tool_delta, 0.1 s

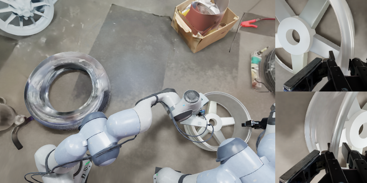R 682 1018 106, -39 92 5, -91 -39 17, 24. L 359 1015 173, 33 94 -9, -93 34 15, 24. Camera 1161, 0 95 31, 100 0 0

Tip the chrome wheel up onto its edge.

R478496496502498498477 L499483489504496499476
